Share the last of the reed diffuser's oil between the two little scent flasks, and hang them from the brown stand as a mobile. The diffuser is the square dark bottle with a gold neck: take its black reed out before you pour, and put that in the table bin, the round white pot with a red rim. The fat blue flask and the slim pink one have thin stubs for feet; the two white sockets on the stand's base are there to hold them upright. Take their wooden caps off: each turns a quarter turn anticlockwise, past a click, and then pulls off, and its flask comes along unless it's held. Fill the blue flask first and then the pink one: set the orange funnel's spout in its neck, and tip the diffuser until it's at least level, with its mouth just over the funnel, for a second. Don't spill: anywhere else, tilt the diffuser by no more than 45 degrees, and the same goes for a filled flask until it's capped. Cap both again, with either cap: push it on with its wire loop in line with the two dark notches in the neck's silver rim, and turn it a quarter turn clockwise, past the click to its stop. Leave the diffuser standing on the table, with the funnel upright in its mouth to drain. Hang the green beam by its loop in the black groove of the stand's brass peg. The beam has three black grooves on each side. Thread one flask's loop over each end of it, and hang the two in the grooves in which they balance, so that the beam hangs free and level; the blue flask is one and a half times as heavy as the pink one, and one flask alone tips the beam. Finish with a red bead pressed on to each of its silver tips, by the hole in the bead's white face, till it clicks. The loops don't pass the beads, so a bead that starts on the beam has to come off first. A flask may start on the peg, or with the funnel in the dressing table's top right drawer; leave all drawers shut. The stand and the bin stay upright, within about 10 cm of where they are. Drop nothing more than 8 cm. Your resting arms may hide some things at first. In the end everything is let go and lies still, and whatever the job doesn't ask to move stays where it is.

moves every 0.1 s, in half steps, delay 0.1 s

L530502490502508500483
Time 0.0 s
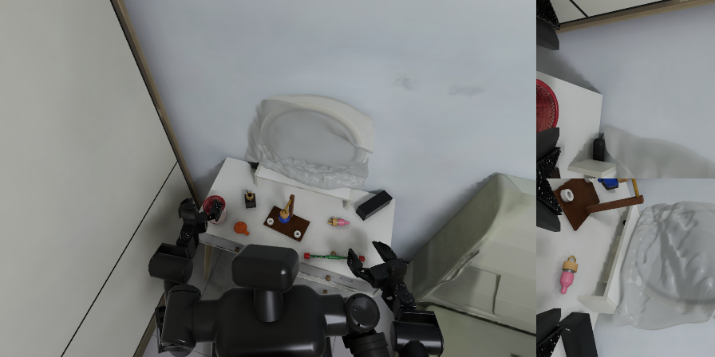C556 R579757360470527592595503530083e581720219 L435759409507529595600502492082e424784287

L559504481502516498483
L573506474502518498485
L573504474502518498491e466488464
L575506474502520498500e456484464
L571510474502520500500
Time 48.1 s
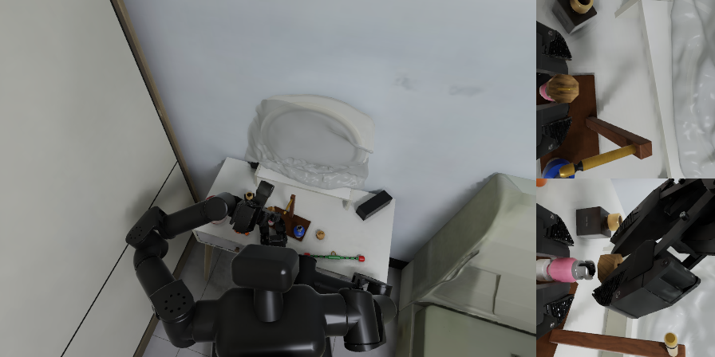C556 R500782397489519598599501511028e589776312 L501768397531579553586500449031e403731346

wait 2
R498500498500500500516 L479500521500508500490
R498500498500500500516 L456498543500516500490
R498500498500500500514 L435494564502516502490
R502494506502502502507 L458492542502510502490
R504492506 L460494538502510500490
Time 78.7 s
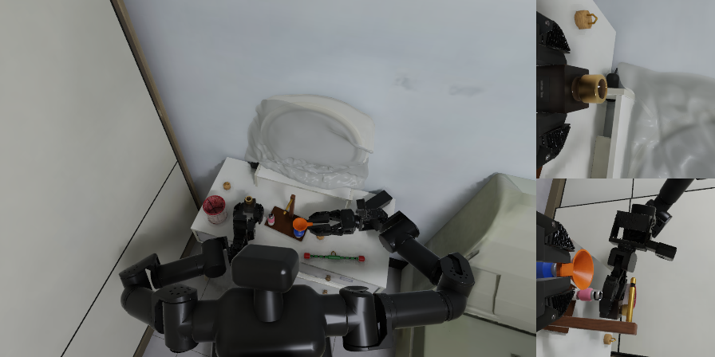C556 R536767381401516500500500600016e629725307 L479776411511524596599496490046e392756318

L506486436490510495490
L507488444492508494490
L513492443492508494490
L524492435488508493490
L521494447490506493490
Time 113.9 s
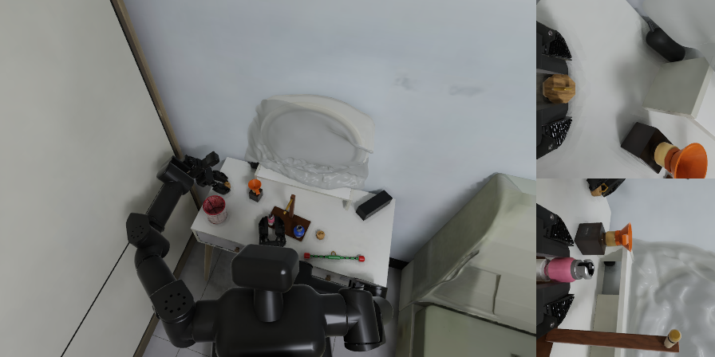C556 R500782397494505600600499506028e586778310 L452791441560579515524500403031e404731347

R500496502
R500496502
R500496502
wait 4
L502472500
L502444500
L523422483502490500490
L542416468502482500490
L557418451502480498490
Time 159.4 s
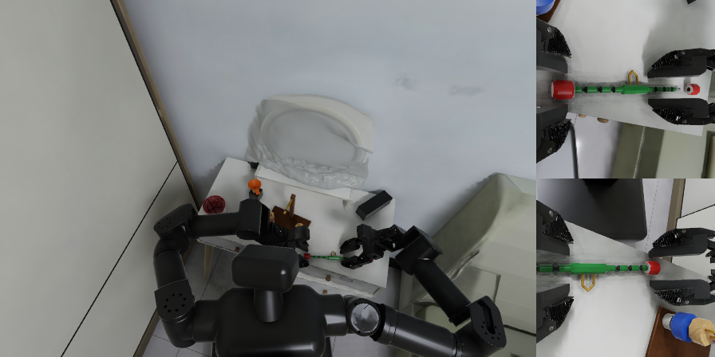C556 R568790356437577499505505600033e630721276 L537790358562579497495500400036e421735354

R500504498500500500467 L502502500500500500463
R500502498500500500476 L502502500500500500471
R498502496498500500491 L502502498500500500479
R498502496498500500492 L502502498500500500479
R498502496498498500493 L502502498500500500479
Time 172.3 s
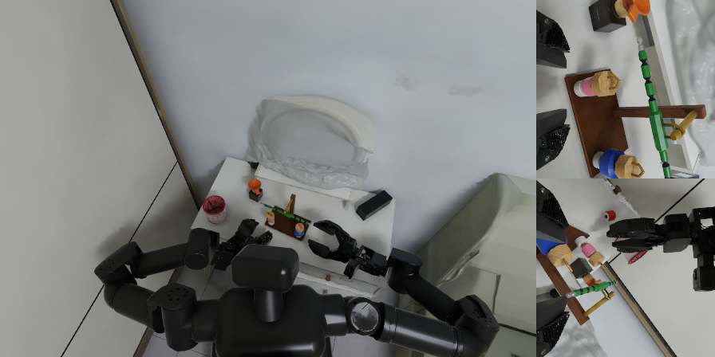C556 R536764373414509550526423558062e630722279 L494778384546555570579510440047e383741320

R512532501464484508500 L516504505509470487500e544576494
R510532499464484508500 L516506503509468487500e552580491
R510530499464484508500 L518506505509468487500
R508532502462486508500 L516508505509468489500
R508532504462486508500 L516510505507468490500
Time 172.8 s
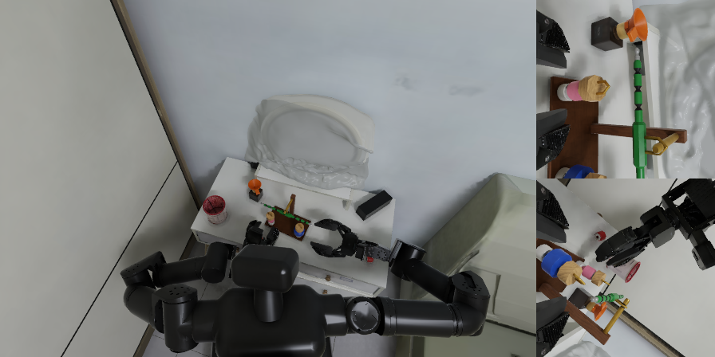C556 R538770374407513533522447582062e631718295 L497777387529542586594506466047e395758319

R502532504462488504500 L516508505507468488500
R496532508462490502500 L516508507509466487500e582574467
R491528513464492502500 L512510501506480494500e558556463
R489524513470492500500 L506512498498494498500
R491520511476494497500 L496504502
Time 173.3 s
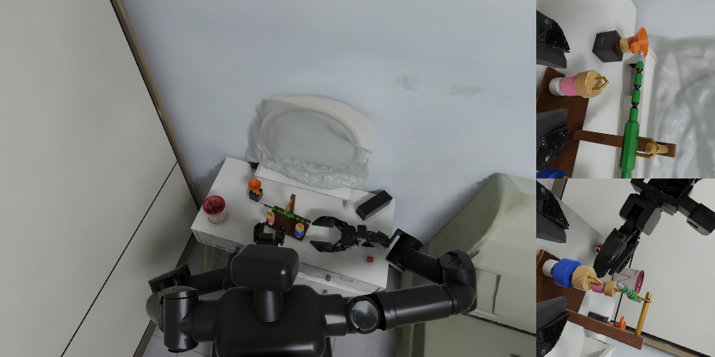C556 R537775377403517519515478596062e630716308 L500778388511534593599500488047e410772315

R492516508480496497500 Le507514478
R494510508484498499500 Le510518471
R494510506486498499500 L498504498
R494510506488498499500
R494510508488498499500
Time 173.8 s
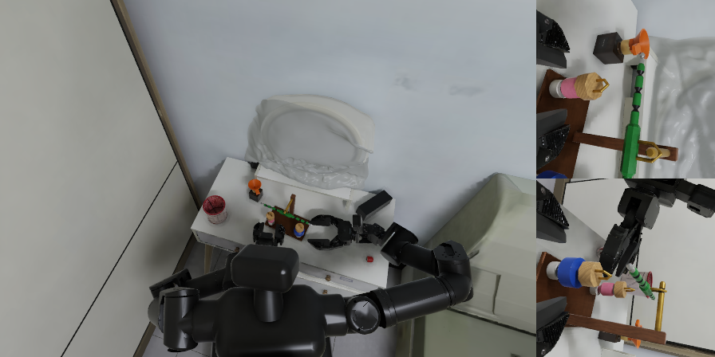C556 R534778379403521514513494599062e628715314 L500779389510535593599500489047e412775311

R496508506488498499500 Le512516471
R498506502494498498500 Le512516471
hold
Re502506494
Re504506492
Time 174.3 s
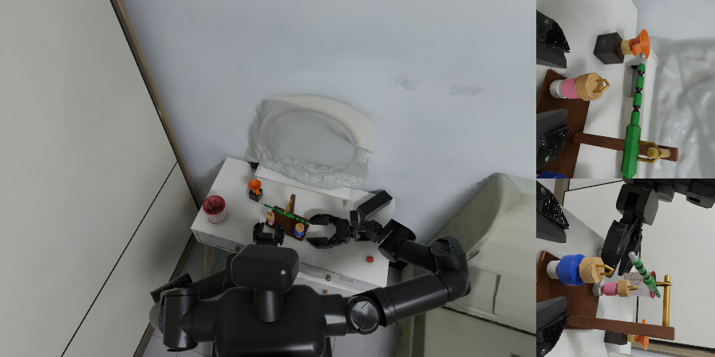C556 R533780380403522511511499599062e627714317 L500779389510535593599500489047e413777308

hold
hold
hold
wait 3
R486504503 L503504516
R474506503 L506510528
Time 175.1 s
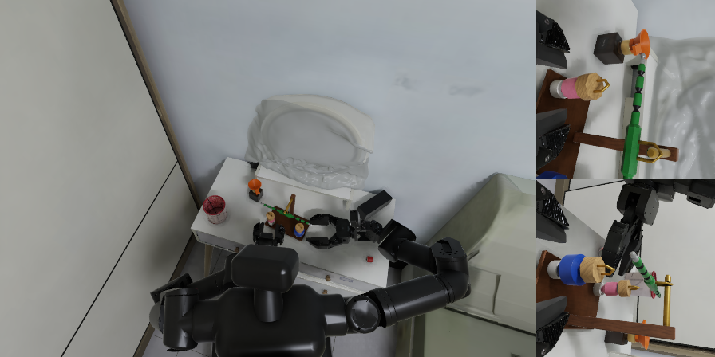C556 R533780380403522511512500599062e627715316 L500779389511535593599500489047e414777308

R470506504 L502512532
R478502501 L501508524e515512485
R482502501 L501506520e517514481
R484502501 L499510514
R484502501 L497508514
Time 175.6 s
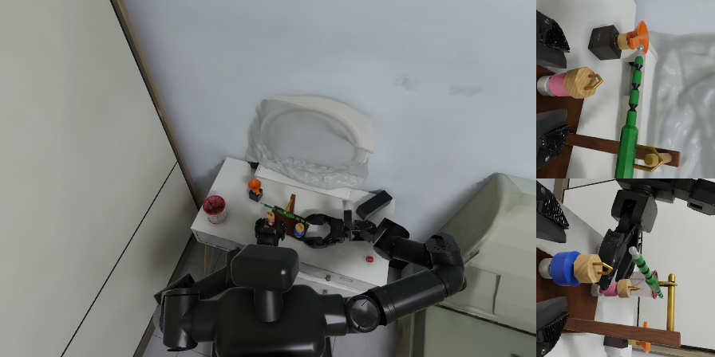C556 R528781381403523511512500599062e626715320 L501780394511535593599500488047e417779307

R484502501 L499506514
R484500501 L499506514e511508489
R484500501 L499506516e513508487
R488500501 L499506510
R494500498498500500460 L498504504500500500460
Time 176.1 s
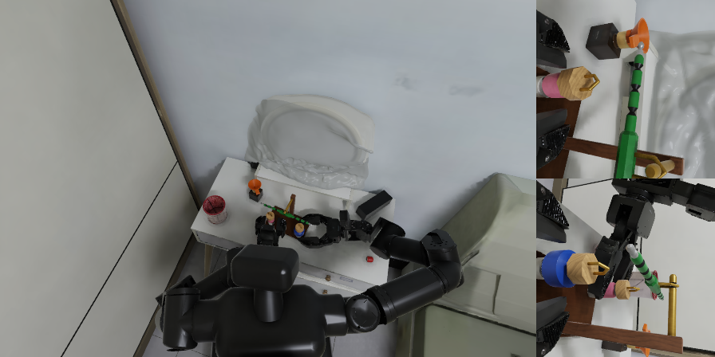C556 R525782382403522511512500599062e624715323 L501782398511535593599500488047e419780306

R498500500498500500460 L498502500500500500460
R498498500500500500460 L498502500500500500460
R500498502502500500460 L498502500500500500473
R500498502500500500460 L498504500500500500473
R500498502500500500460 L498504500500500500473
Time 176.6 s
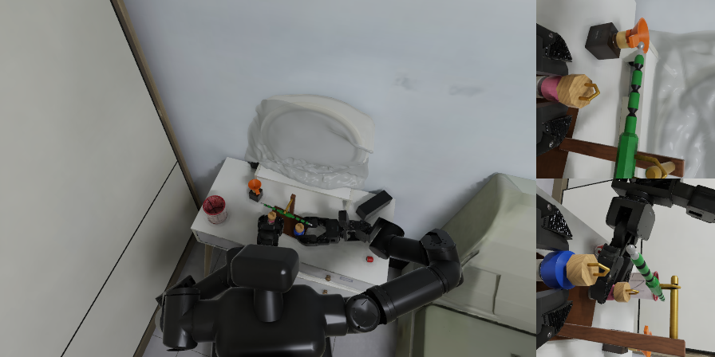C556 R524782381403523511511500599042e624715323 L501782398511534593599500488028e419780306

hold
hold
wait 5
R500490500 L500490500
R500480500 L500480500
R500474500 L500472500
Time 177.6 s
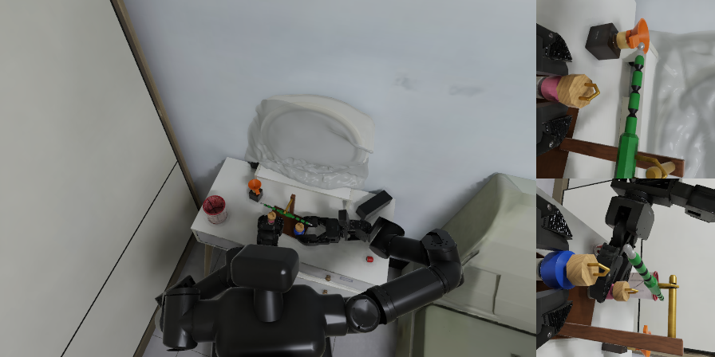C556 R524781381403523511511500599042e625715322 L501782398511535593599500488028e418779306

R500476500 L502464502
R506484498500514502490 L496474504500514498490e482494497
R512494493500530500490 L490486507498530498490e444478493
R515500485498534500490 L476494509498534500490
R511494483498534502490 L478492509498534500490
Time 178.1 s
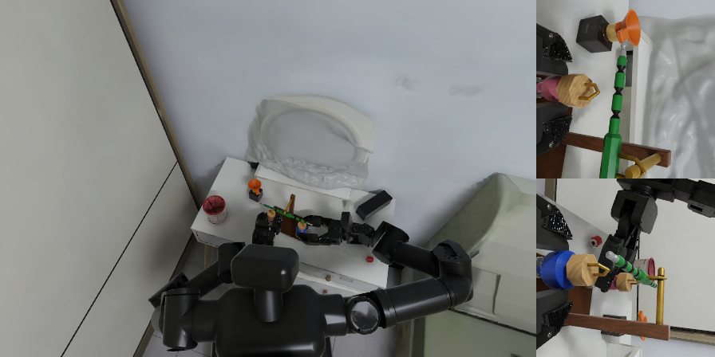C556 R527778382406524525525500597042e629715311 L501778398525536590596499474028e412776307

R511492487500534502490 L478490509498534500490
R511494485500534502490 L475490511500534500490
R511494487500534502490 L477492511500534500490
R511496485498532502490 L478494509498532502490
R511498483498532502490 L479492511498532502490
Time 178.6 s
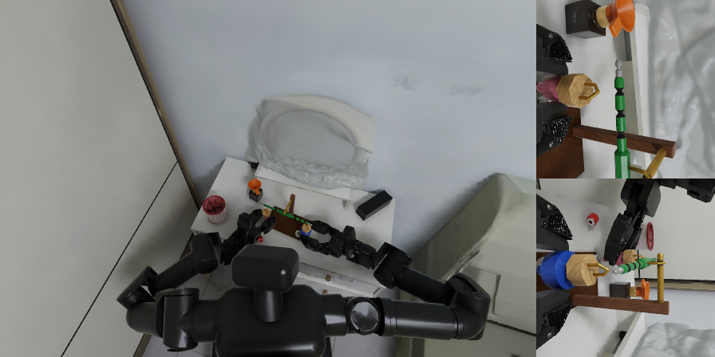C556 R532777380418523553554499584042e632720290 L497778399552539576583498444028e393763307

R513498485498534502490 L479490511498534500490
R511498483498534502490 L479492513498534500490
R511498485498532500490 L479492513500534500490
R509494487498528500490 L483486513500534500490
R511490489498526502490 L485484513500534500490
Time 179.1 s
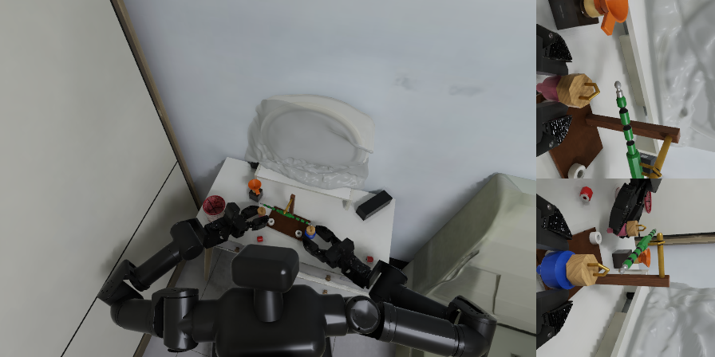C556 R536776378438523575577499564042e630722277 L493777399574541554560496420028e384752309

R510484491498522502490 L489476515500534500490
R510480495498520500490 L491474517500534500490
R508474500500518500490 L493470516500534500490e516494541
R508470502502516502490 L497470516500534500490e523496547
R504482500500510502490 L501478512500520498490
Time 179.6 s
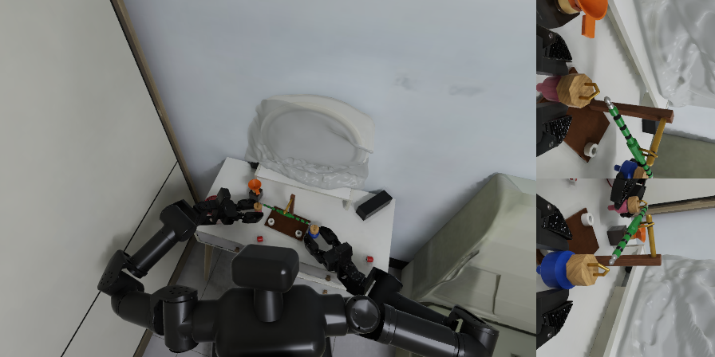C556 R540772378454524586588500547042e629723272 L491773401587542526532494405028e384747316

R500492498 L503486510
L506496500
L504496500
L504494500
L504494498
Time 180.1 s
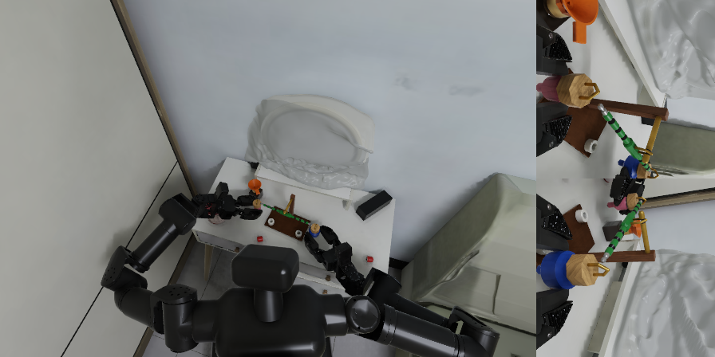C556 R540770378456523587589501545042e629723271 L490771403588541522527494404028e386747319

L504494498
L506496500
L506496500
L504494498
L504494498
L504496500
L504496500
L504494498
L504496498
L504496498
L504496500
L504494500
L506494498
L504496498
L504496500
L504496500
L504496498
L504496498
L506494498
R496500502 L508492494504500500490
R494502504 L509490489504502498490
R482500509 L519492485
R477500511 L527494484
R471500512 L533494482
R471502514 L533496482
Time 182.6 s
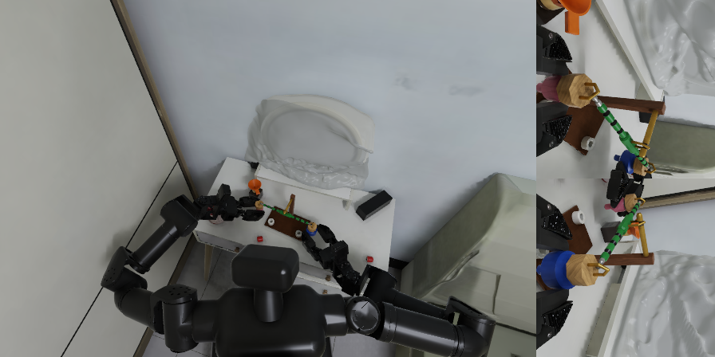C556 R537770379457523587590501544042e630722281 L493770401588541523527496404028e386748319

R467500516 L533496482
R463500518 L533496482
R461502516 L531496482
R467506512 L525496485
R474506509 L521496487
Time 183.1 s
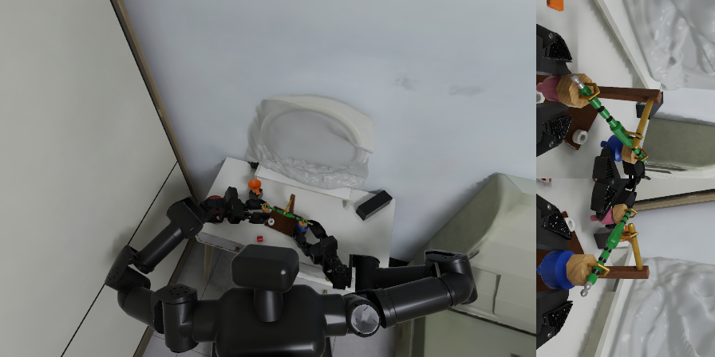C556 R528770383457523587590501544042e628714313 L499770398588541523527496404028e388749320

R486502507 L516496491
R488500505 L514498491
R488502507 L514496493
R484500509 L516496491
R486500509 L516496491
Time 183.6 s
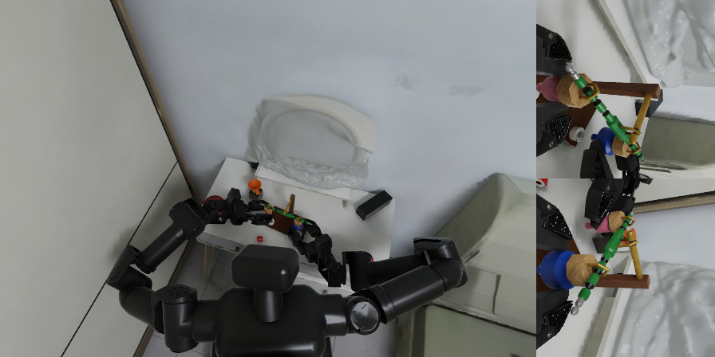C556 R524770385457524587590501544042e624713323 L502771397588541523527496404028e389750321

R488500507 L514496491
R488500507 L514496491
R492500504 L512496493
R496500504 L510496493
L506496496
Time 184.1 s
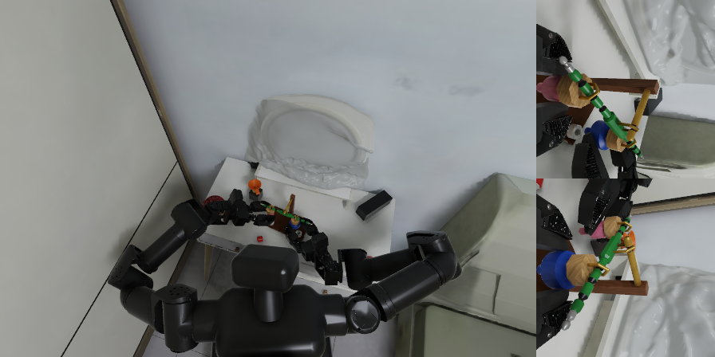C556 R522770386456523587589501545042e622713328 L503771396589541523527496404028e390751321

L506496496
L506496496
L506496496
L506496496
L504496498
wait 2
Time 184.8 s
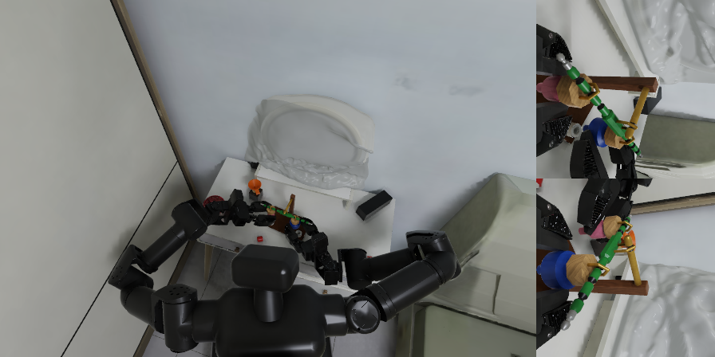C556 R522770387457523587590501545042e622713328 L504770395589540522526495404028e390751321

hold
R500504498 L502504500500498500490
R498510498 L502508500
R498510500 L502506498
R500504500
R500500500500500498518 L500500500502498500518
R500498500500500498518 L500500500502498500518
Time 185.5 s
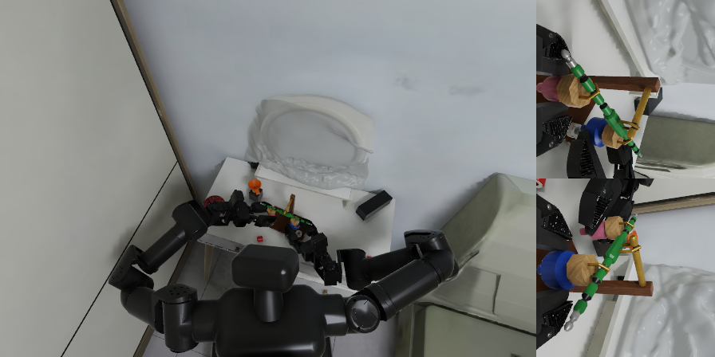C556 R522772386457524587590500545042e621714329 L504771395589540523527495404028e390751321

R500498500500500500516 L500500500500500500516
R500500498500498500508 L498500502500500502508
hold
hold
hold
